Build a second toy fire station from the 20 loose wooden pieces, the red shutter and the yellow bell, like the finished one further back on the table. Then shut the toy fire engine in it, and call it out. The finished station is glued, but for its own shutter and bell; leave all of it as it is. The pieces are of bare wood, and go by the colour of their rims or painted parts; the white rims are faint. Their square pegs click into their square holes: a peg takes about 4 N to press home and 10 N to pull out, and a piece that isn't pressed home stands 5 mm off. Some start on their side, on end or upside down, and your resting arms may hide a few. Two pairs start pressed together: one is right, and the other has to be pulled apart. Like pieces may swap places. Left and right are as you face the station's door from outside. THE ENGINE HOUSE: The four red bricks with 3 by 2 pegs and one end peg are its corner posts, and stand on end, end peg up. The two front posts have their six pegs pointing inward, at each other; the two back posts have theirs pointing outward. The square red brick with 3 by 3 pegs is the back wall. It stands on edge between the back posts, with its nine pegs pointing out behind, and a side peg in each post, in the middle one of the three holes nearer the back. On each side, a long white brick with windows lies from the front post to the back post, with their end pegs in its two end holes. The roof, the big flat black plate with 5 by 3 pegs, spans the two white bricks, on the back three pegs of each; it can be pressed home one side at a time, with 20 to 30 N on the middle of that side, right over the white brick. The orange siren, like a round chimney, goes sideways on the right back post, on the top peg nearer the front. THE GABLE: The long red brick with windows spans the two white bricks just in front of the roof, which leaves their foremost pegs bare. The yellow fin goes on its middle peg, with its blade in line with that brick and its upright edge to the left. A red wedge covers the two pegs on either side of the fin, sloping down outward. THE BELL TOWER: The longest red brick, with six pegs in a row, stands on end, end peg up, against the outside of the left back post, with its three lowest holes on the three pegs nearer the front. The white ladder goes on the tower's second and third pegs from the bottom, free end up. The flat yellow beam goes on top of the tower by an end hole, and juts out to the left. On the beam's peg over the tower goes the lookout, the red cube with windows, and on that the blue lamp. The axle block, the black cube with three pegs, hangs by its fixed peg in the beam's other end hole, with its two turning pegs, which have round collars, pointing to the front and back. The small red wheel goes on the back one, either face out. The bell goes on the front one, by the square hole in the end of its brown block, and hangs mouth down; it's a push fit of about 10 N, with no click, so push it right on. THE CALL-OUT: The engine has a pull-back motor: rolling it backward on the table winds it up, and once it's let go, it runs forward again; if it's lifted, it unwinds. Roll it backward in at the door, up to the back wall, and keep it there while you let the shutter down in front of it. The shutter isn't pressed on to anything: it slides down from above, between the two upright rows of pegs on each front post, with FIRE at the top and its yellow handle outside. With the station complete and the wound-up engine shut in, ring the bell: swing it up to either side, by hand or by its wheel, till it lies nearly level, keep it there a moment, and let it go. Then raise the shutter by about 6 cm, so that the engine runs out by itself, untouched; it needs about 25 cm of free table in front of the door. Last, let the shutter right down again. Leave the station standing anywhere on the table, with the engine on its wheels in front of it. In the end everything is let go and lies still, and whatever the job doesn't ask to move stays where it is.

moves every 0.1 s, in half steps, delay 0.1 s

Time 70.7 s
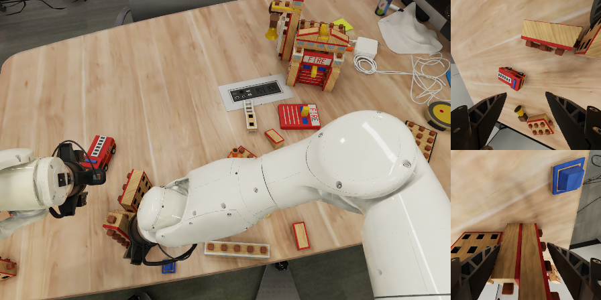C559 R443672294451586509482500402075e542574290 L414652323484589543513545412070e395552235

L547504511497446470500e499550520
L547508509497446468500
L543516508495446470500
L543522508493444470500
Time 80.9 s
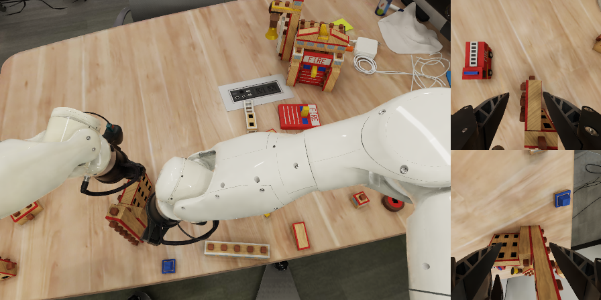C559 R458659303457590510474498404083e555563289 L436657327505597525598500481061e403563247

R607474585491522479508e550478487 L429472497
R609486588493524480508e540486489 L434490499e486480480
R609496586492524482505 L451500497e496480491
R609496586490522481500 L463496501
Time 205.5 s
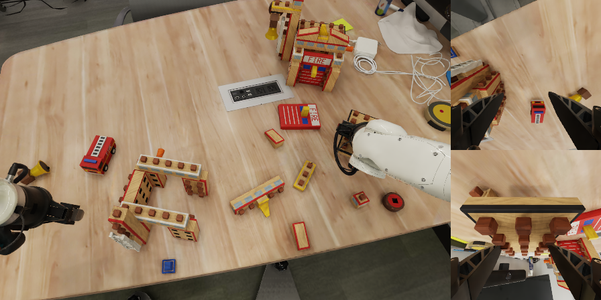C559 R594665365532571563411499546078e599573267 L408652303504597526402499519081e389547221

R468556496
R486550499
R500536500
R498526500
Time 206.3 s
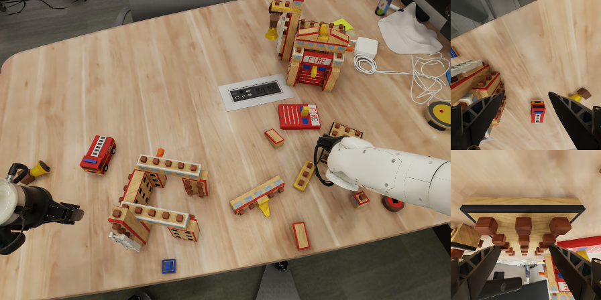C559 R588679365532571563411500545078e592579273 L408652303504597526402499519081e389547221

hold
hold
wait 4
R500500500500498500514
R500500500500498500514
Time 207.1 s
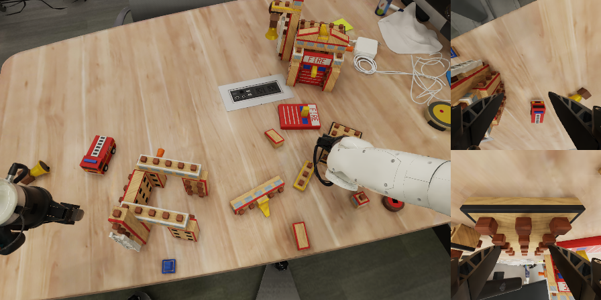C559 R588679365531571563411499545078e592579273 L408652303504597526402499519081e389547221

R502500499500500498512
hold
hold
hold
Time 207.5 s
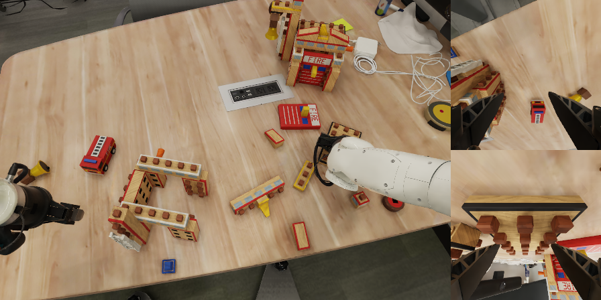C559 R588679365532571563411500545090e592579273 L408652303504597526402499519081e389547221

hold
R496492493
R492482484
R488466472498500501500
R484456465
R486460480483500510500
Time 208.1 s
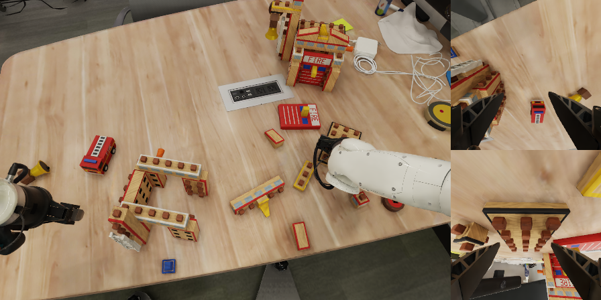C559 R586675360531572562410501544090e595576271 L408652303504597526402499519081e389546221

R494468492467500519500
R506466516462502522500 Le507488504
R510476525460502523500 Le509488506
R510480527469504519500
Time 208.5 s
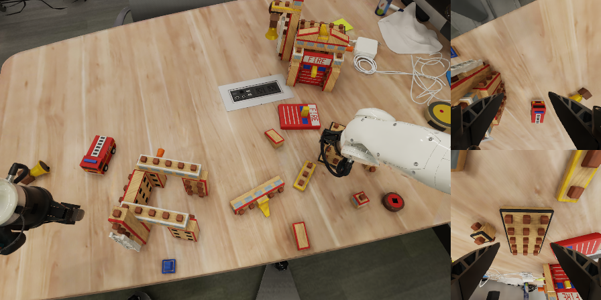C559 R585670358520589540410501543090e596571270 L408652303504597526402499519081e390546222

R511484523476504513500
R507494512484502508500
R506496510490502506500
R503498505493500502500
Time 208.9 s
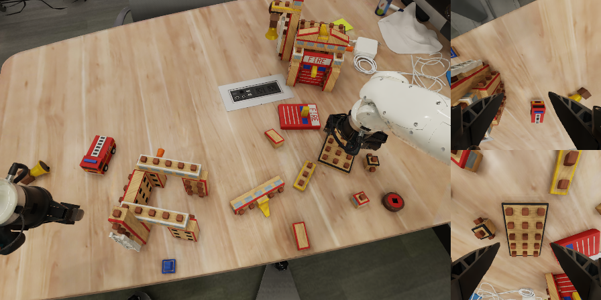C559 R586668361512596525410500544090e590571275 L408652303504597526402499519081e390545222

R501498504
Re505508497
hold
hold
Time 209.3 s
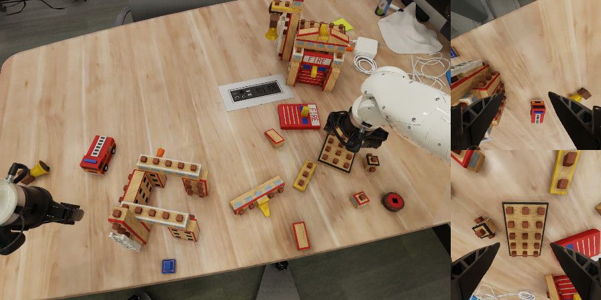C559 R586668361512597523410500544090e589572276 L408652303504597526402499519081e390545222

hold
hold
hold
R502518507
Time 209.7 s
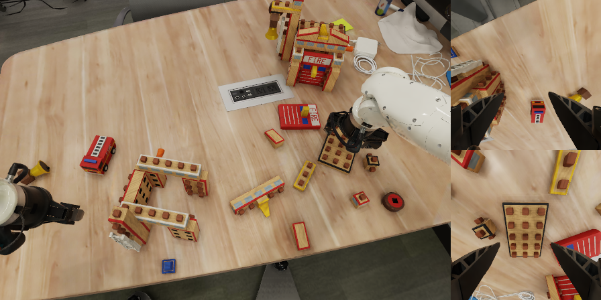C559 R586668361511597523410500544090e589573276 L408652303504597526402499519081e390545222

R506540510
R504550507
R506548508
R507536506
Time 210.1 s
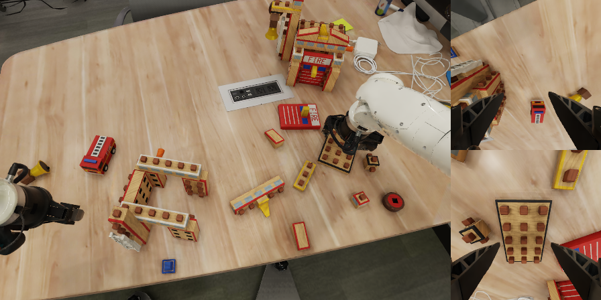C559 R587675364511597523410500544090e586576278 L408652303504597526402499519081e390545222

R505528503
R504518501
R502512500
R502506500500500500460
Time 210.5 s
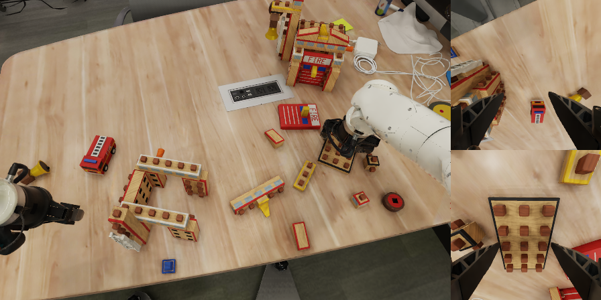C559 R587679364511597523410500544090e583580280 L408652303504597526402499519081e390545222

R500504498500500500460
R500502498500500500460
R500502498500500500460
R500502498500500500460
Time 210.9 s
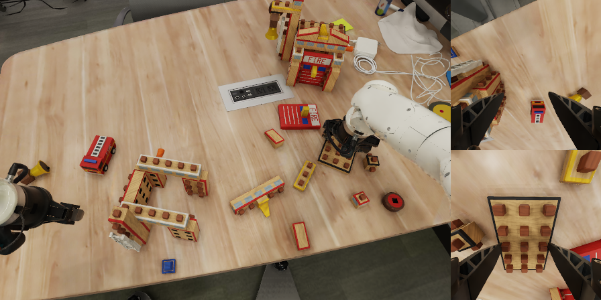C559 R587680365511597523410500544078e582580280 L408652303504597526402499519081e390545222

R500488498
R500474498
R499446504
R499426504
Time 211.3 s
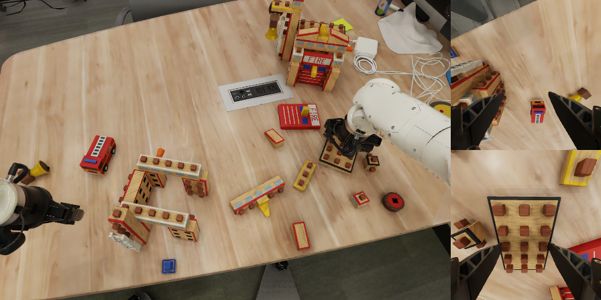C559 R588676364512597522410501544078e584578279 L408652303504597526402499519081e390545222

R498448508
R496480507
Re505508497
Re505508497
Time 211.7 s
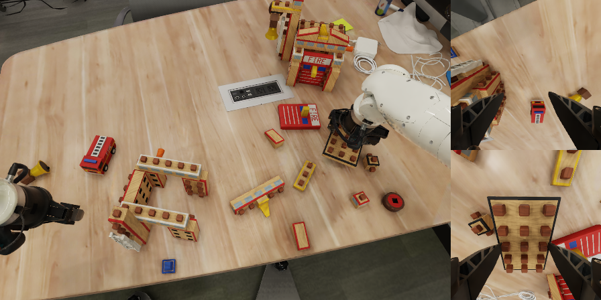C559 R588669364512597523410500544078e587574277 L408652303504597526402499519081e390545222

hold
hold
hold
hold
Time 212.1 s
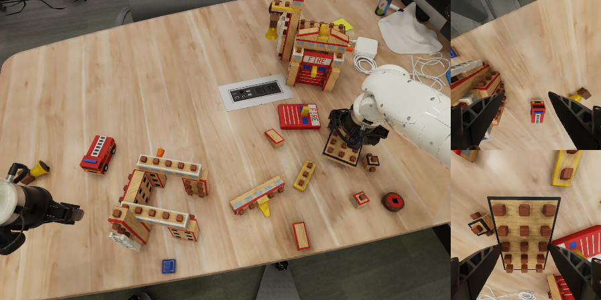C559 R588669364511597523410500544078e587575277 L408652303504597526402499519081e390545222

hold
hold
hold
hold
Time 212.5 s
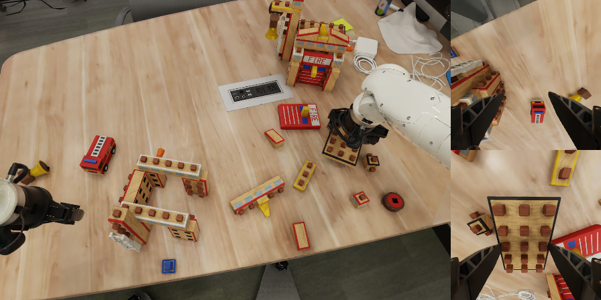C559 R587669365511597523410500544078e587575277 L408652303504597526402499519081e390545222

R485488494
R470476489
R440454486501496502490
R425440480501494502490
R407428476501492502490
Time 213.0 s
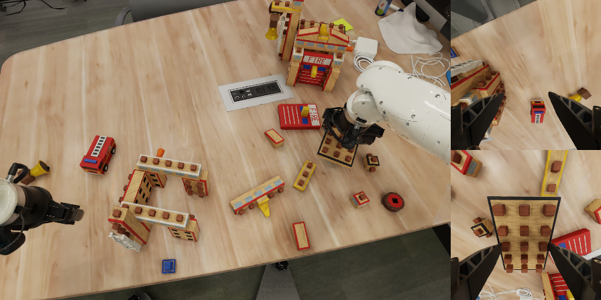C559 R580663361512597523410501544078e590571275 L408652303504597526402499519081e390545222

R400422472501492502490
R394418471501492502490
R396418471501492502490e500484498
R392426470502490500490e490490506
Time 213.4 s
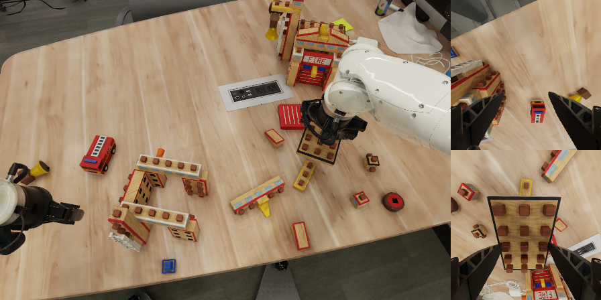C559 R561648355511597523408501540078e591565274 L408652303504597526402499519081e390545222

R386434469501490502490
R379462463500490502490
R375482464501492502490
R374498458500492500490
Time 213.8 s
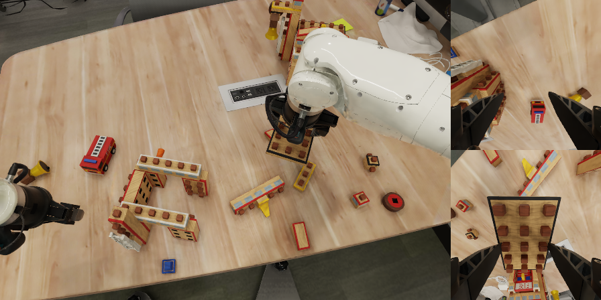C559 R538637348508597524406499535078e586562277 L408652303504597526402499519081e390545222

R374500458500492500490
R374500458500490500490
R376500458500490500490
R374500458500492500490
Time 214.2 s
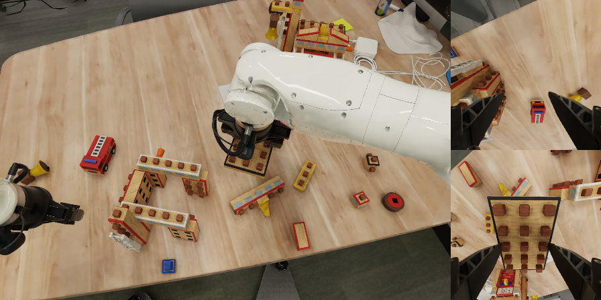C559 R512637340507597525405499530078e573561283 L408652303504597526402499519081e390545222

R376502458500492500490
R376500458500492500490
R378500459498494500490
R376500460498492500490
